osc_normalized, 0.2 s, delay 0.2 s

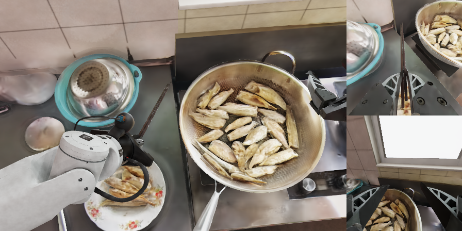R 461 -297 287, 93 27 -24, 27 -96 -2, 82. L 393 100 106, 50 -28 -82, -47 -88 1, 12. Camera 113 21 801, 44 -1 -90, -2 -100 0

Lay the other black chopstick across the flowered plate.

[0.000, 0.000, 0.000, 0.000, 0.000, 0.000, -1.00, -0.265, 0.164, -0.049, -0.001, -0.003, -0.361, 1.00]
